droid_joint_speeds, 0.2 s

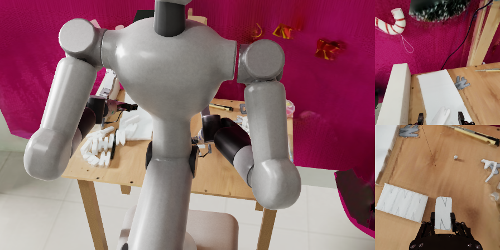R joints -48 10 -30 -122 1 37 -20, 180 -61 50, 55 19 -81, 29 -96 -3, 30. L joints 56 8 -3 -128 -3 17 -7, 256 229 124, 80 -13 -59, -15 -99 0, 69. Camera -968 -189 1260, 71 11 -70, 15 -99 0

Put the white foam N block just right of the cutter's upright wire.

[0.16, 0.04, 0.01, 0.09, 0.00, -0.10, 0.09, 0.65, 0.00, 0.00, 0.00, 0.00, 0.00, 0.00, 0.00, 0.00]
